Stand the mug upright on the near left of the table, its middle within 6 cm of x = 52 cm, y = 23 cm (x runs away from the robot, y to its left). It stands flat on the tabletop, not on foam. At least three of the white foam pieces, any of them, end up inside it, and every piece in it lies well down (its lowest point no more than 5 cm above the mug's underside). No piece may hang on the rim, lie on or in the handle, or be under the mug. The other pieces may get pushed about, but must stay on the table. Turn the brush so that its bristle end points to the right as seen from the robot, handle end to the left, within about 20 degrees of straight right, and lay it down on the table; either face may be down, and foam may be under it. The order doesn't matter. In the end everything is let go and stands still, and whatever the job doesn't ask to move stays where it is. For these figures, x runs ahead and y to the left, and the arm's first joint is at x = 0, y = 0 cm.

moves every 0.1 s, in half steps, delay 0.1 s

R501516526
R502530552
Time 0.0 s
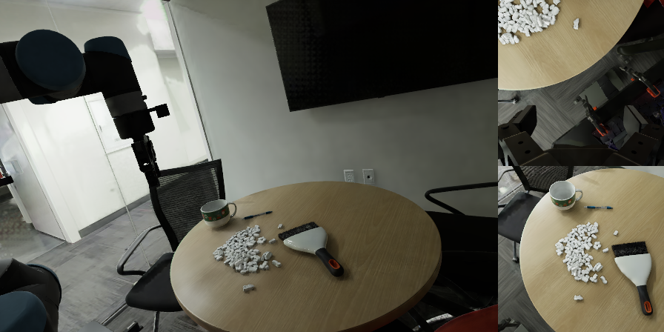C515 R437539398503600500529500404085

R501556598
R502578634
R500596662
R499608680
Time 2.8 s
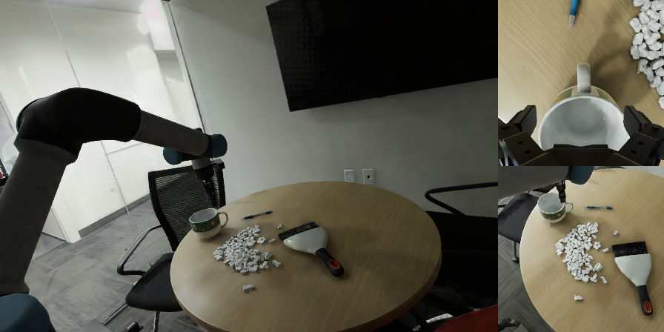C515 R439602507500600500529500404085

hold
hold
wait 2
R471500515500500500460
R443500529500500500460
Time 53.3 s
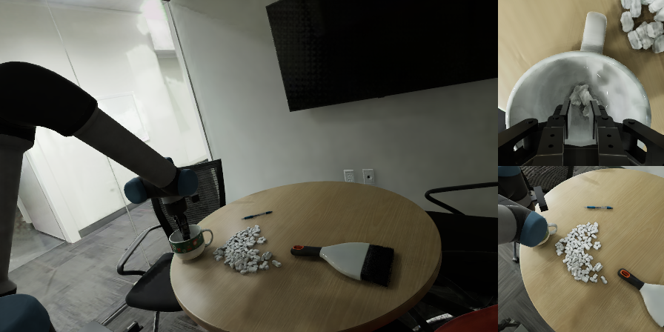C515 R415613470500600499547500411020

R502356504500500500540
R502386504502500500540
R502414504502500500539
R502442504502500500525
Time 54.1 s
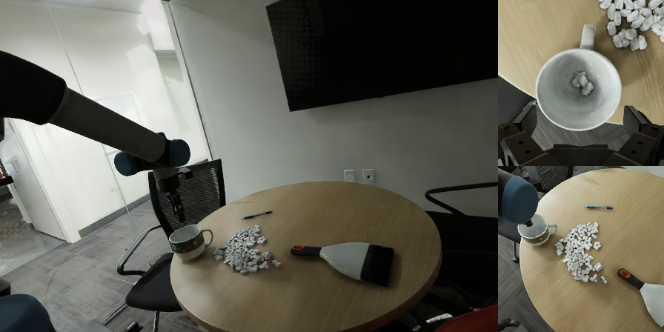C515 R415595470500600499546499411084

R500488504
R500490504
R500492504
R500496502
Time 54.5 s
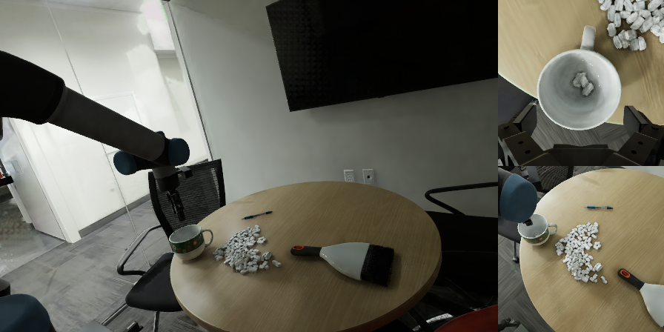C515 R415594470500600500546500411085

hold
hold
hold
hold
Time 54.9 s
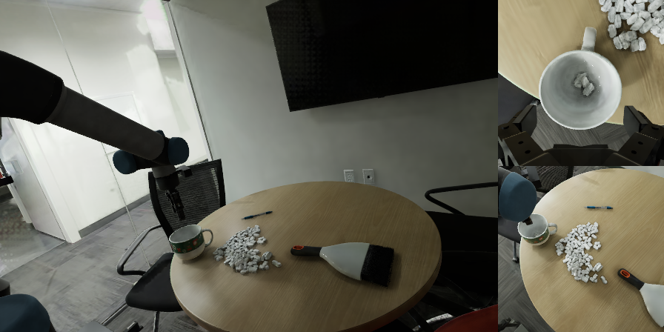C515 R415593471500600500546500411085

hold
hold
hold
hold
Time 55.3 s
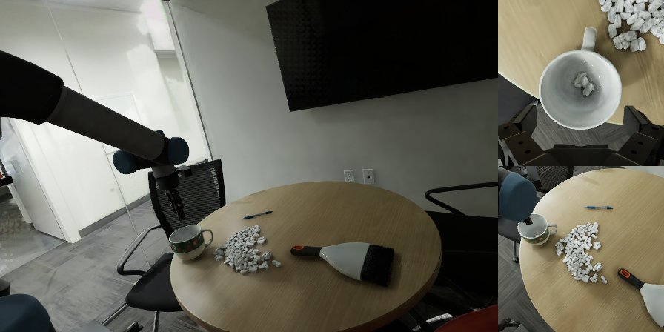C515 R415593471500600500546500411085

hold
hold
hold
hold
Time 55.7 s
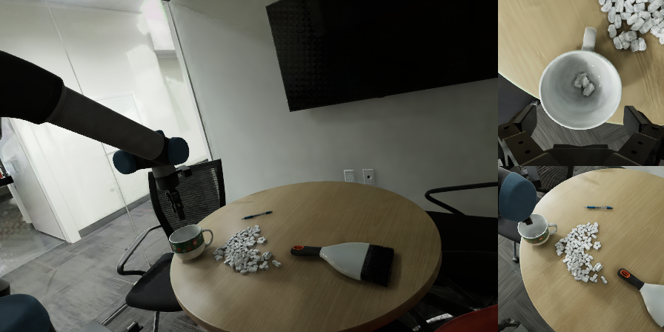C515 R415593471500600500546500411085

hold
hold
hold
hold
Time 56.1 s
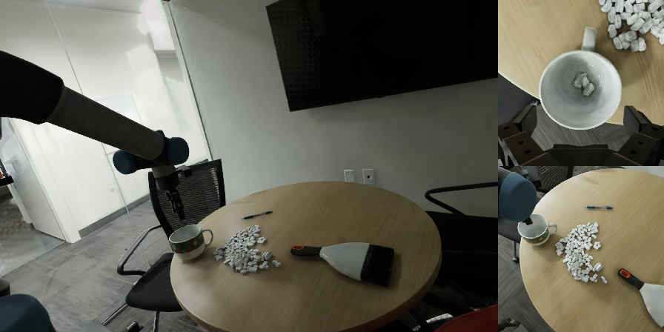C515 R415593471500600500546500411085

done
